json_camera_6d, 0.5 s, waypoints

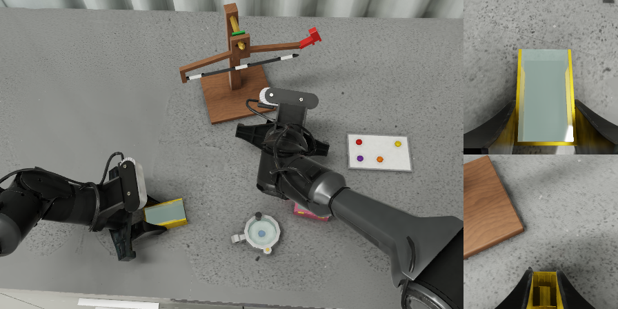R 92 -43 783, 13 -28 95, 97 21 -7, 16. L -134 106 737, 63 24 74, 23 85 -47, 40. Camera 715, -4 -47 -88
{"right": {"position": [0.092, -0.043, 0.783], "rotation": [0.185, -0.937, -0.296, 0.975, 0.214, -0.068], "gripper": 0.016}, "left": {"position": [-0.134, 0.106, 0.737], "rotation": [0.738, -0.473, -0.482, 0.235, 0.849, -0.473], "gripper": 0.040}}

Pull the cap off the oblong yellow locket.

{"right": {"position": [0.090, -0.044, 0.780], "rotation": [0.168, -0.933, -0.319, 0.964, 0.224, -0.145], "gripper": 0.000}, "left": {"position": [-0.134, 0.106, 0.737], "rotation": [0.738, -0.473, -0.482, 0.235, 0.849, -0.473], "gripper": 0.000}}
